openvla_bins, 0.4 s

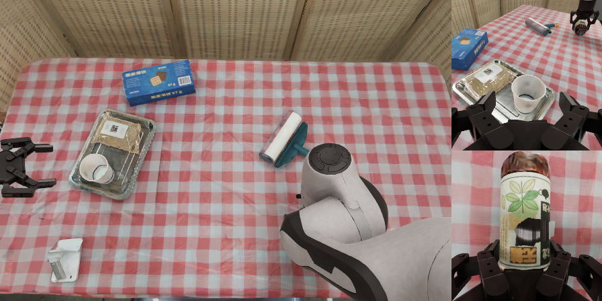R 234 178 805, 18 51 84, 2 86 -52, 61. L -415 34 745, 84 -4 55, 32 84 -43, 85. Camera 860, 1 -35 -94

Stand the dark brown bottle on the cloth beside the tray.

103 102 102 138 84 158 64 128 128 128 128 128 128 255
